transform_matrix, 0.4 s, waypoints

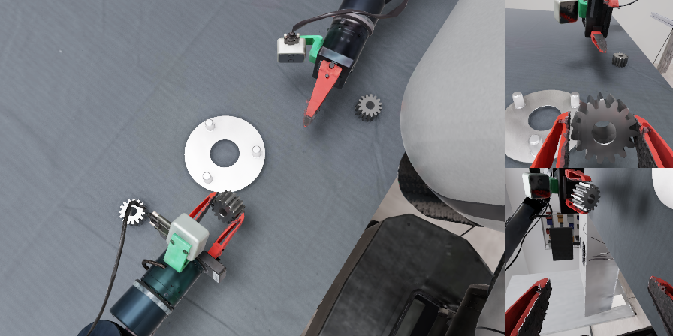R 254 -102 124, -10 98 -20, 5 -19 -98, 68. L 288 86 103, -8 -98 -20, -100 7 4, 42. Camera 200 150 708, 14 -22 -96, -84 -54 0
right matrix: 0.993 0.053 -0.105 0.254 0.113 -0.190 0.975 -0.102 0.032 -0.980 -0.195 0.124; gripper: 0.068
left matrix: 0.029 -0.996 -0.081 0.288 -0.208 0.074 -0.975 0.086 0.978 0.045 -0.205 0.103; gripper: 0.042

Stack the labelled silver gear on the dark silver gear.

right matrix: 0.997 0.034 -0.064 0.266 0.065 -0.028 0.998 -0.080 0.033 -0.999 -0.030 0.117
left matrix: 0.027 -0.989 -0.144 0.292 -0.047 0.143 -0.989 0.059 0.999 0.033 -0.043 0.114; gripper: 0.000
